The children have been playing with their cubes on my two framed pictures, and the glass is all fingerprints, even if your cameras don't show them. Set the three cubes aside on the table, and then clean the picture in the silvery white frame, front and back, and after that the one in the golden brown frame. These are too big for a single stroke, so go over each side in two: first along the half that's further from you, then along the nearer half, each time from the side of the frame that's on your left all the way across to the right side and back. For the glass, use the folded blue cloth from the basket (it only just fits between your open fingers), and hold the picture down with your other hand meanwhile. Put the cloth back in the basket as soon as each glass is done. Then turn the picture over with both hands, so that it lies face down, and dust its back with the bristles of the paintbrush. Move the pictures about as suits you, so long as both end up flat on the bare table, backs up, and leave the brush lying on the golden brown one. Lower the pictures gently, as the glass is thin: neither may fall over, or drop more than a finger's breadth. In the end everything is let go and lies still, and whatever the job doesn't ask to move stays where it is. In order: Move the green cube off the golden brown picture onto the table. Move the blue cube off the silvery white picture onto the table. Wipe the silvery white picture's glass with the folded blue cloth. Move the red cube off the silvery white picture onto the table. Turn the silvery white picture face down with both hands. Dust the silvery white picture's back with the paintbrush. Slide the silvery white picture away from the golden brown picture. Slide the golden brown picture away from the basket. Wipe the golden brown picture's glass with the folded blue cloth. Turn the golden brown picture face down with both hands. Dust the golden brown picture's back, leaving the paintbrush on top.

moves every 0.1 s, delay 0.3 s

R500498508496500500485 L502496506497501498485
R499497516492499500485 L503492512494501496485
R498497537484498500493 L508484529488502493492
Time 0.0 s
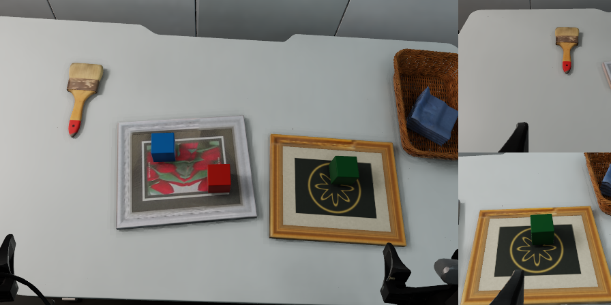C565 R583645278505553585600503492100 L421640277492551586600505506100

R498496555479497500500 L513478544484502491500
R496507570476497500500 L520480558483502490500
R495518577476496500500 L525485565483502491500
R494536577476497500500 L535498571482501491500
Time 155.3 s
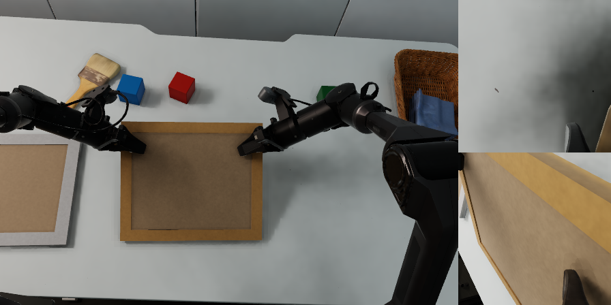C565 R521692340425564486556574537039 L464692339576565495560428466039

R495502500495500502500 L503504497497503497500
R494504501494501501500 L503508497495503497500
R493506500493501500500 L504510498494503498500
R493509500492501499500 L504512497493503498500
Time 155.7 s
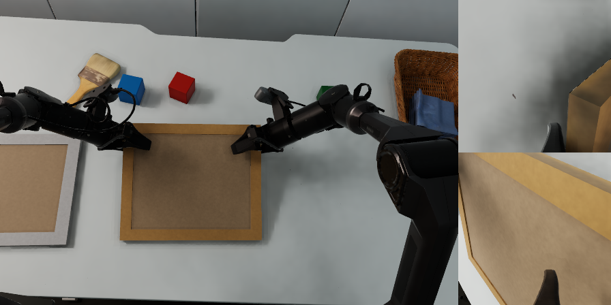C565 R520697343427567489563573528063 L465696342573569500567429477062

R494510500492500499500 L503512497493503499500
R495510498493499499500 L503512496494504499500
R496510497493499499500 L503511495495505499500
R497505496495498499500 L502507494496506499500
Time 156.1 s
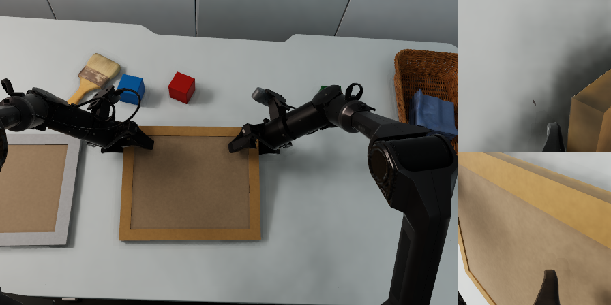C565 R519702345429569487567572517063 L465702344572570498569428488062

R497501496497497500500 L502503493498506498500
R498501494498496501500 L502500491500507498500
R498501493498496502500 L502500490501508497500
R499501493498496502500 L501500490501508497500
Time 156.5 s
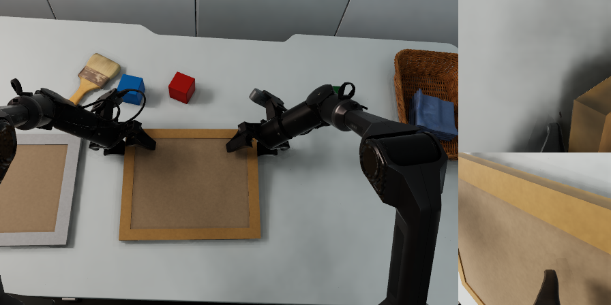C565 R518705346430570486570571511063 L465706345570571496571429496062

R500501493499496502500 L500500490501509497500
R503501493499496502500 L497500490501509497500
R506501493499496501500 L494500490501508497500
R510501493499496501500 L490500490501508497500
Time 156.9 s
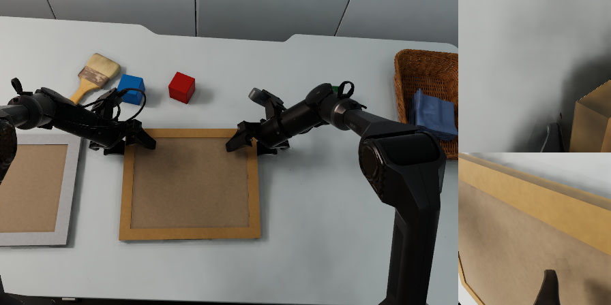C565 R518705346430570486570571511063 L465706345570571496571429496062

R513500493499496502500 L488499490501508498500
R516500493499496502500 L485499489501509498500
R517499492498496501500 L483498489501509498500
R519499492498496500500 L482498489501509499500
R520499492498496499500 L482498489501508499500
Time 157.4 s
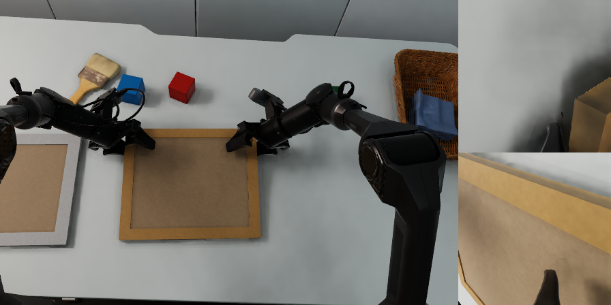C565 R519705346430570486569571511063 L465706345571571496571429496062

R521500492499496495500 L482499490501508503500
R523500492499497492500 L481499490501508507500
R525501493499497489500 L478499490501508510500
R525501494499498488500 L476500491501507512500
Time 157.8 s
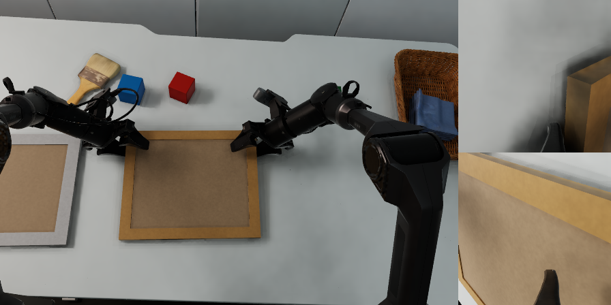C565 R521706346431571485570571511063 L461706345570571495571430496062

R523496495499498489500 L478496492501507511500
R521492495499498490500 L480492492501507510500
R517479495500498492500 L485477491501508508500
R513465496500497493500 L489464491501508506500
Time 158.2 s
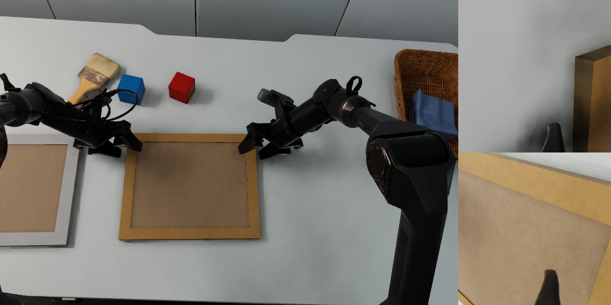C565 R527706346440578484578562511063 L456707344561579494579438496062

R514467494501497495500 L493469498505509502500
R517474490501496495500 L495480504509510498500
R533476484503497493500 L492488523521512496500
R548474477505497490500 L488490541532513495500
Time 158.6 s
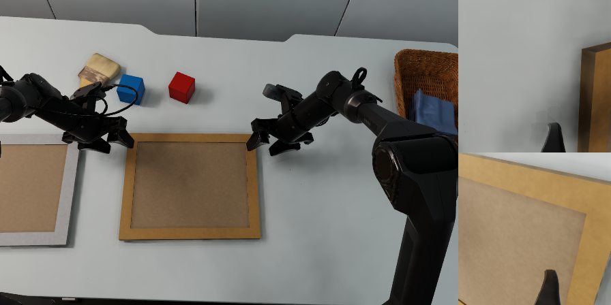C565 R531701346448584486584554510063 L452701345553585496585447497062

R563469469508498486500 L474489561544512500500
R574466466511500482500 L462491571550510506500
R578467460513500480500 L449493567548508514500
R578470455513500479500 L442493560543506519500
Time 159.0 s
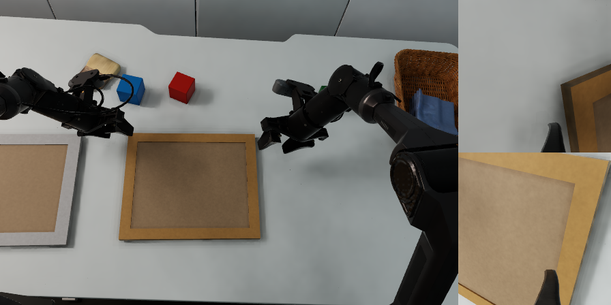C565 R541690341456589491588545514063 L451698357556581515582448476062

R572476451511500480500 L445494544533505521500
R567481449510500480500 L451496533526505520500
R555488454507500483500 L465496520518505516500
R547492459506499485500 L475496512512506512500
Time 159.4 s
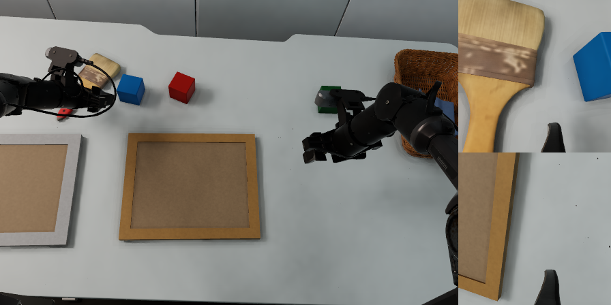C565 R561680330474596505595525518063 L436698376544575549588474460062

R533496469503499489500 L487496506508506507500
R524498476502499491500 L494496502505507504500
R515500485500499495500 L497495501504507503500
R511501490499499497500 L498495500503507502500
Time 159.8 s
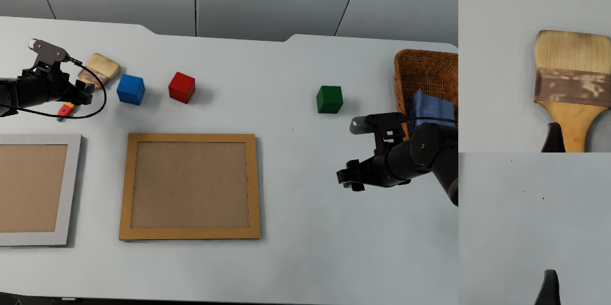C565 R577675317491598516598506519063 L425698383531572562591495459062

R508501492498499498500 L498495499503507502500
R507501492498499498500 L499495499503508502500
R507502492498499498500 L501496499503508502500
R507502492498499498500 L503497499502506501500
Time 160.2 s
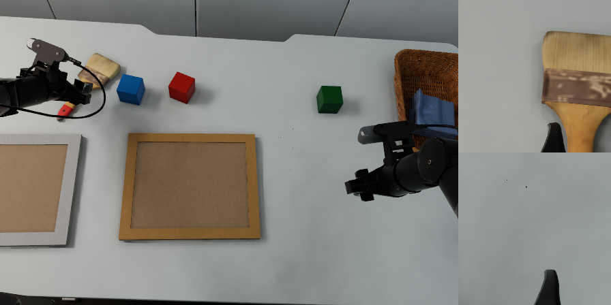C565 R580674315495598518598502519063 L424698384530572563591497459062

R505502493498499498500 L503499499501504500500
R503501495 L502500499
R502501496
R501500497
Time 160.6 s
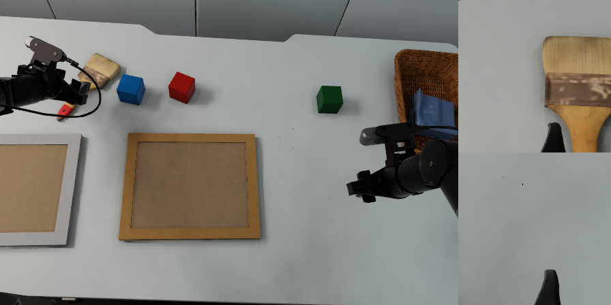C565 R581675314496598518598500518063 L424697384533571563589500454062

R500500498
hold
hold
hold
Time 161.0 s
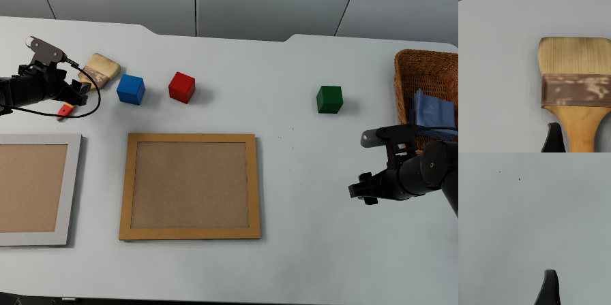C565 R582675313497599517598500519063 L424697383534570563588499453062

hold
L501504505500501500538
L502509510500501500538
L505516518500502500524
L509522522500502500506
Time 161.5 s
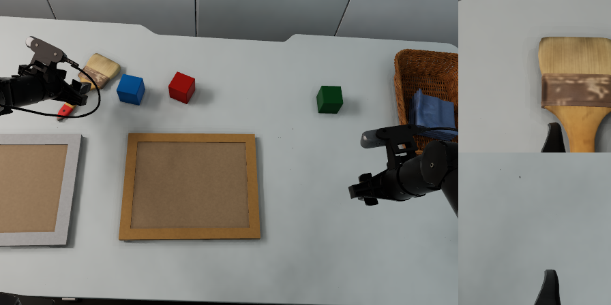C565 R582675313497599517598500519063 L424697384534570563588500453069

L512522522
L515521519
L513517515
L509513513
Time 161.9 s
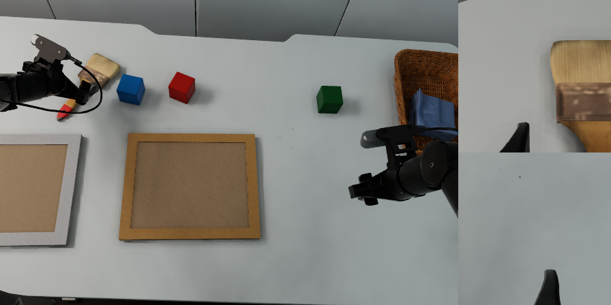C565 R582675313497599517598500519063 L424704390534570563587501451099

L506510511
L504508509
L503505506
L502503503
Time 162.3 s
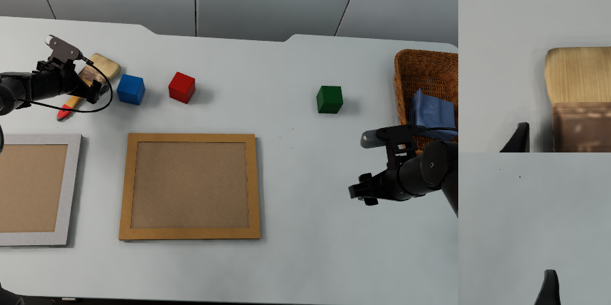C565 R582675313497599517598500519063 L428709394536570562587500450099

L501501502
hold
hold
hold
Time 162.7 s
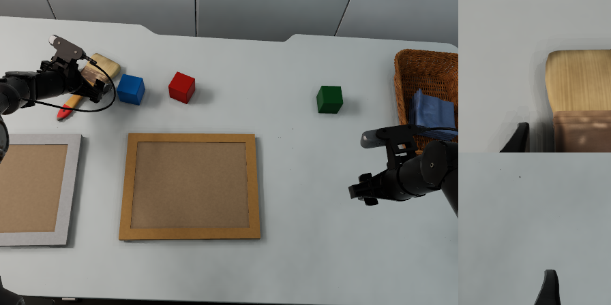C565 R582675313497599517598500519063 L429710396536570562587500450099

hold
L500500501500500500460
L500500500500500500460
L500500500500500500460
L500500500500500500460
